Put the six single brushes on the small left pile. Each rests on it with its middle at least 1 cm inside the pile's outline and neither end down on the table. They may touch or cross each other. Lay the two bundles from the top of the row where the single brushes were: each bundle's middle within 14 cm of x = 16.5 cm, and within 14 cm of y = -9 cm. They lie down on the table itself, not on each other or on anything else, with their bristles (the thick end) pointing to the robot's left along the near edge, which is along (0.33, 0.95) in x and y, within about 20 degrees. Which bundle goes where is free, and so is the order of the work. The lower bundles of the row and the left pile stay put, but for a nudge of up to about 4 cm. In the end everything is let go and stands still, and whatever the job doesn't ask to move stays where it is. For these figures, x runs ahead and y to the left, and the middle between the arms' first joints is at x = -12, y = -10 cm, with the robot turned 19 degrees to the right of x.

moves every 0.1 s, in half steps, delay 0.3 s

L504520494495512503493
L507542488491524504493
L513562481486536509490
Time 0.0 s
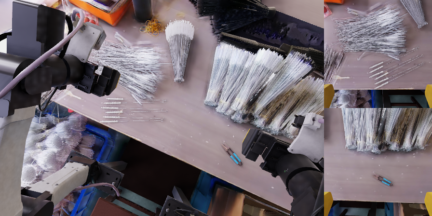C577 R565617255520586548592500462094 L461620301519588544591501458094

L516564479488544508493
L518562478490548507489
L522562476490550507492
L522560476491552509489
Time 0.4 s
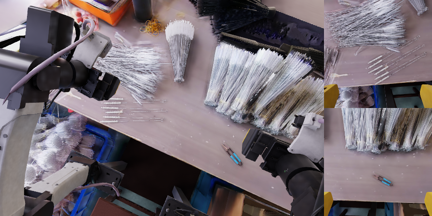C577 R565617255520586548592500462094 L461630299520592533585501447081

L524562475491552509492
L525564477491554509489
L525568477492554511492
L523570478492554511489
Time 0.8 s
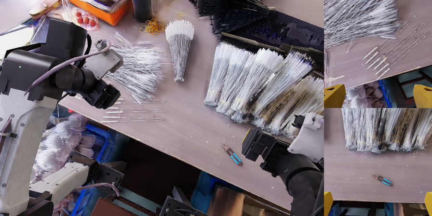C577 R565617255520586548592500462094 L463642294520596519568501427064

L520570477491552513492
L517570476492550515489
L516572477494550516492
L514572478495550518489
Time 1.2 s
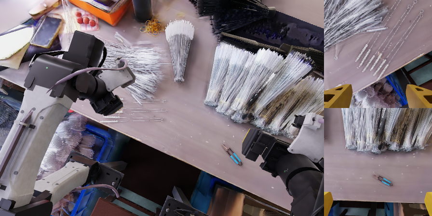C577 R565617255520586548592500462094 L466653291518598510550499414051

L512572479496550520493
L510572480496550520489
L508572480497548521492
L506570484497540517492
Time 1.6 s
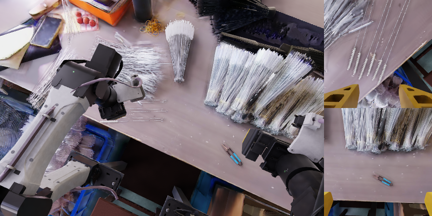C577 R565617255520586548592500462094 L468665287511599503528499404037

L503562488500532513495
L499552489501524511500
L500534491499518507500
L500530496498512505500
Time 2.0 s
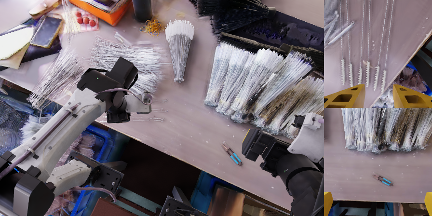C577 R565617255520586548592500462094 L470677285502600500506500400025

L502528499499508503500
L501526497
L502524495
L503522496
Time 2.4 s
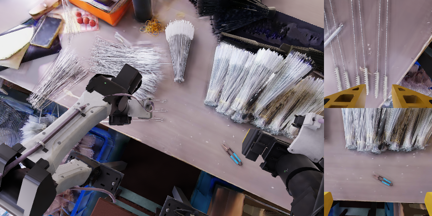C577 R565617255520586548592500462094 L470681284500600500502500400025

L502522495
L502522495
L502518495
L503512496
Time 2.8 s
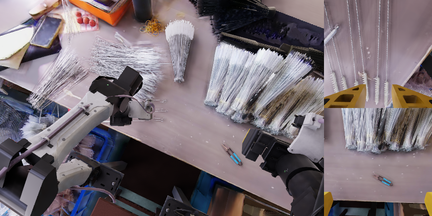C577 R565617255520586548592500462094 L470685284499600500501500400025

L503506496
L504504498
L504504498
L504504498
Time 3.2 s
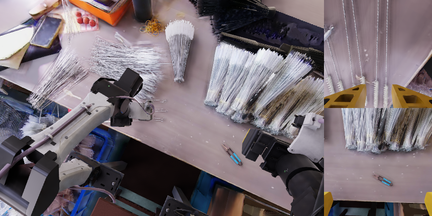C577 R565617255520586548592500462094 L469686284499600500501500400025

L504504498
L504504498
L504504498
L502504499
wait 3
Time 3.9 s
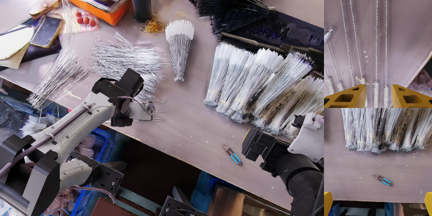C577 R565617255520586548592500462094 L470687284499600500500500400025

hold
L500518496
L500532496
L498530492
L498526492
L501522497
L499522498
